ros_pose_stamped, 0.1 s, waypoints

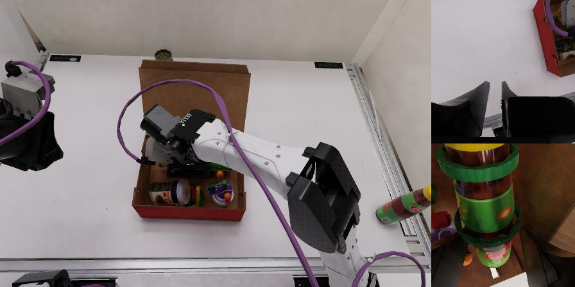R 324 5 68, 34 -1 -94, 94 -3 34, 63. L 251 295 243, 61 -20 -77, -32 -95 -1, 19. Camera -1 5 702, 51 -4 -86, -2 -100 4
right_pose: {position: {x: 0.3236, y: 0.0054, z: 0.0681}, orientation: {x: 0.708, y: 0.684, z: 0.123, w: 0.124}}
right_gripper: {position: 0.0628}
left_pose: {position: {x: 0.2510, y: 0.2947, z: 0.2433}, orientation: {x: 0.927, y: -0.154, z: 0.338, w: 0.051}}
left_gripper: {position: 0.0189}

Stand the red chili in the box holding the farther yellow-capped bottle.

right_pose: {position: {x: 0.3170, y: 0.0061, z: 0.0749}, orientation: {x: 0.708, y: 0.687, z: 0.116, w: 0.116}}
right_gripper: {position: 0.0634}
left_pose: {position: {x: 0.2512, y: 0.2938, z: 0.2436}, orientation: {x: 0.929, y: -0.157, z: 0.331, w: 0.055}}
left_gripper: {position: 0.0186}
